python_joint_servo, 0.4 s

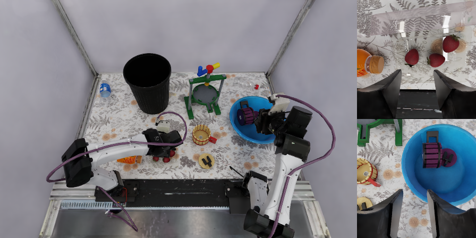R joints -24 44 59 -51 -29 -18, 226 -324 276, 85 15 -51, 17 -98 0, 39. L joints -64 81 57 -57 -28 -57, 157 110 106, 48 9 -87, -5 -99 -13, 50. Camera -177 8 961, 51 1 -86, 1 -100 -1
right.servo_j([-0.411, 0.766, 1.036, -0.892, -0.499, -0.316])
right.gripper.move(0.039)
left.servo_j([-1.122, 1.421, 0.998, -1.003, -0.487, -0.989])
left.gripper.move(0.050)

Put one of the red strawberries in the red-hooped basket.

right.gripper.move(0.040)
left.servo_j([-1.124, 1.439, 0.918, -0.946, -0.520, -1.024])
